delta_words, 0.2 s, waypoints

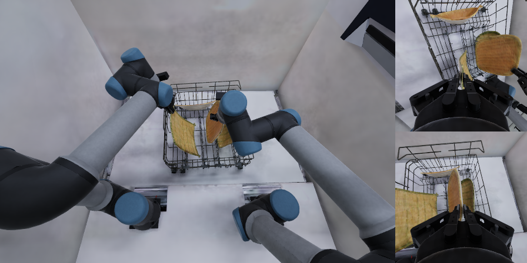R 115 617 446, 5 90 43, 100 -2 -7, 9. L -136 626 513, 37 92 -13, 91 -39 -16, 9. Camera 934, 0 85 53, 100 1 0

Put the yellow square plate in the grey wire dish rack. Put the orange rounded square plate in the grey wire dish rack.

R left 4 down 14 away 2 tipaway 1 tipleft 1 close 9 L right 5 down 18 near 2 tipnear 1 cw 1 close 9
